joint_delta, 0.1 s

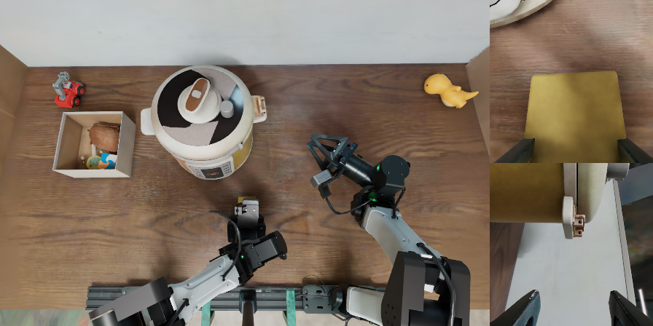R joints -9 95 36 54 -62 -93, 394 -167 214, 61 79 -4, 4 2 100, 46. L joints -66 99 41 -7 -40 -55, 236 3 36, 72 -1 -70, -2 -100 -1, 46. Camera 156 0 858, 27 1 -96, 0 -100 -1

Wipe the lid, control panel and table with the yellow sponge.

R500500500500500500501 L467562591465471441490
